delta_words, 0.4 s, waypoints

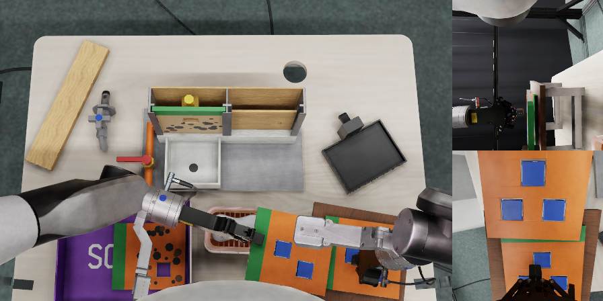R 219 948 54, -15 99 -4, 19 7 98, 0. L 51 957 91, 95 8 -31, -8 100 1, 8. Camera 1092, 0 97 25, 100 0 0

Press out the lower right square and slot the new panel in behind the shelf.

R left 131 down 2 away 9 tipnear 6 ccw 10 tipleft 25 L left 154 down 7 near 7 tipaway 1 ccw 7 tipleft 6 close 8
